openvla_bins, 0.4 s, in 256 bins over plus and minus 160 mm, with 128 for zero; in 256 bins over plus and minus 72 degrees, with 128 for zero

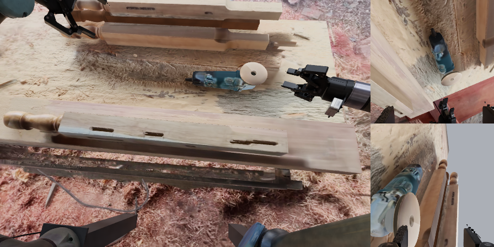R 346 -154 664, -83 -37 43, -21 -50 -84, 59. L -219 -270 511, 78 28 56, 32 -95 3, 88. Camera 750, -4 -33 -94

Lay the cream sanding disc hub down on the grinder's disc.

137 116 108 128 129 128 254 128 128 128 128 128 128 255
